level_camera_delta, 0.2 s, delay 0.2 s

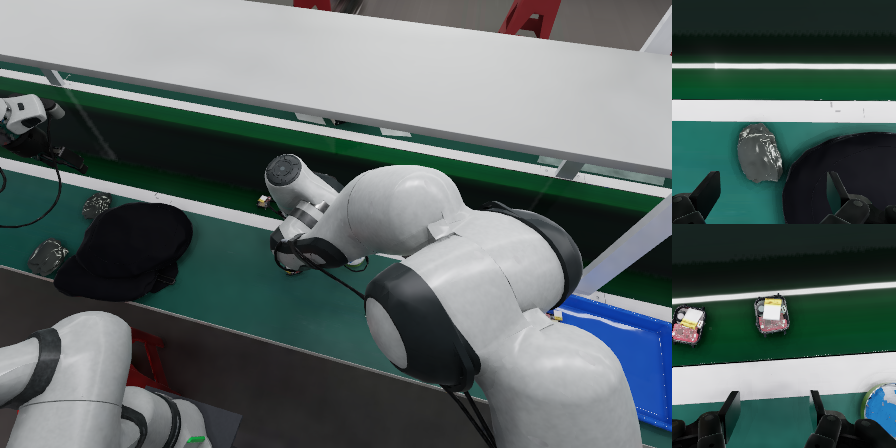R -65 813 569, 9 95 30, 95 1 -33, 62. L -680 677 661, 8 96 28, 97 0 -26, 89. Camera 869, 0 81 58, 100 0 0

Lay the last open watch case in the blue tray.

R490491461486542506512 L500500500500500500501
